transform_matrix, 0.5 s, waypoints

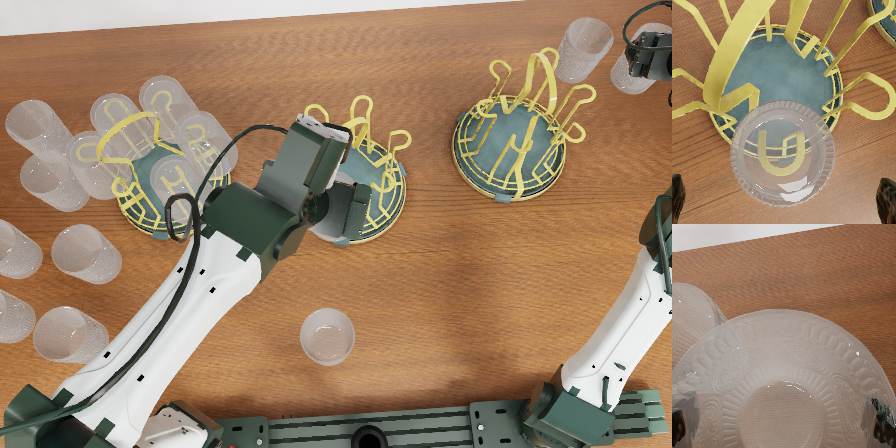R 558 -507 124, 70 1 -71, -10 -99 -11, 77. L 312 41 206, 48 -26 -84, -38 -92 7, 93. Camera 15 32 903, 34 0 -94, -6 -100 -2
right matrix: 0.707 -0.096 0.701 0.558 -0.146 -0.989 0.012 -0.507 0.692 -0.111 -0.713 0.124; gripper: 0.077
left matrix: 0.790 -0.377 0.483 0.312 -0.283 -0.924 -0.258 0.041 0.543 0.067 -0.837 0.206; gripper: 0.093

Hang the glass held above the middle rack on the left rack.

right matrix: 0.645 -0.072 0.761 0.552 -0.207 -0.975 0.084 -0.490 0.735 -0.212 -0.644 0.220; gripper: 0.036
left matrix: 0.803 -0.333 0.494 0.307 -0.147 -0.914 -0.377 0.039 0.578 0.230 -0.783 0.237
